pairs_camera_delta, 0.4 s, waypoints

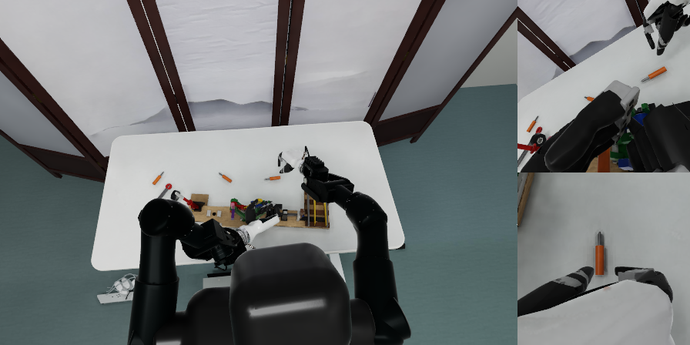R 83 -14 1224, -51 48 71, -15 -87 48, 23, tips -18 141 185, -14 180 189, -25 143 149, -46 148 144, -68 151 138. L 1 99 1045, -22 -58 79, 85 28 44, 15, tips 45 123 189, 45 179 195, 49 130 149, 69 135 140, 89 138 130. Camera 1143, 0 -47 -88

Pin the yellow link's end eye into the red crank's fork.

R: position x=-3 y=+32 z=+51 rotation rx=+1.1 ry=+0.7 rz=-1.1 grip=+7 thumb thumb_x=+0 thumb_y=+0 thumb_z=+0 index index_x=+0 index_y=+0 index_z=+0 middle middle_x=+0 middle_y=+0 middle_z=+0 | L: position x=+0 y=+0 z=+0 rotation rx=+0.1 ry=+0.0 rz=+0.0 grip=-15 thumb thumb_x=+0 thumb_y=+0 thumb_z=+0 index index_x=+0 index_y=-1 index_z=+0
